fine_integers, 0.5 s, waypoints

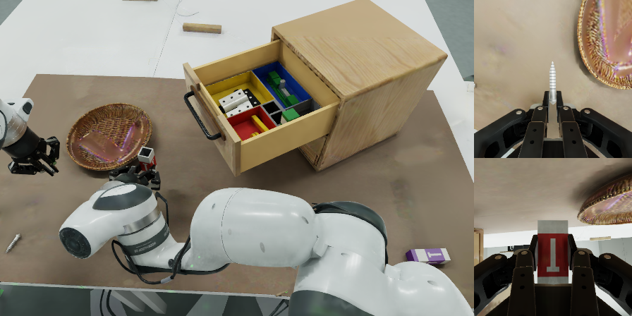R 472 273 118, 84 -8 -54, 13 99 6, 32. L 443 524 136, 4 -9 -99, 70 -71 10, 12. Camera -2 -3 862, 57 3 -82, 5 -100 0
47194,27333,11842,1801,21391,-89,3246,44316,52350,13617,28152,11511,103,1158

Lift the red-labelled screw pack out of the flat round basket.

42819,23430,12696,841,21558,1530,2104,43350,46217,17864,26700,12587,-2869,133
